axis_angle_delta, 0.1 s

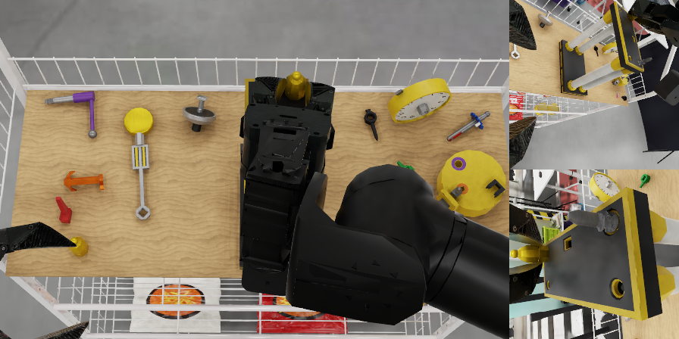R 627 -10 247, 76 -11 -64, 14 99 0, 20. L 425 211 188, 32 -77 -55, -94 -18 -30, 78. Camera 238 30 1025, 35 0 -94, 1 -100 0

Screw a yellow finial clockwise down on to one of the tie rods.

right position: -0.1 0.0 0.1; rotation: -0.03 0.03 -1.00 0.9; gripper: 0.0
left position: 0.0 0.0 0.0; gripper: 7.8
